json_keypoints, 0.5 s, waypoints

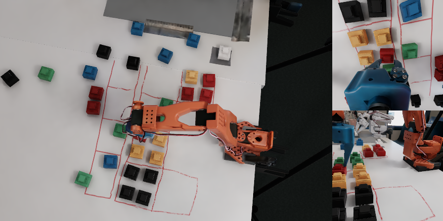R 245 16 38, 0 -3 -100, 97 -23 1, 27. Camera 150 212 896, 4 -29 -96, -99 -15 0
{"arm": {"points": [245.1, 19.5, 158.3, 222.3, 21.6, 38.2, 267.9, 11.1, 38.5]}}

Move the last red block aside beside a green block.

{"arm": {"points": [247.4, 17.4, 157.0, 236.4, 16.6, 37.0, 257.3, 11.7, 37.1]}}
